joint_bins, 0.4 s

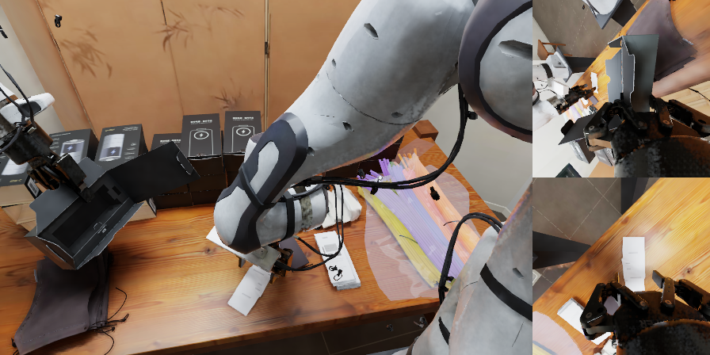R joints 47 4 -5 -157 26 157 55, 274 -45 33, -14 11 -98, 64 77 0, 77. L joints -26 -5 37 -134 -21 108 50, 406 296 199, -26 -42 -87, 46 74 -50, 54. Camera -117 6 720, 70 -12 -70, -17 -99 0

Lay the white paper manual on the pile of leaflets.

128 140 131 131 140 136 118 222 128 128 128 128 128 128 128 41
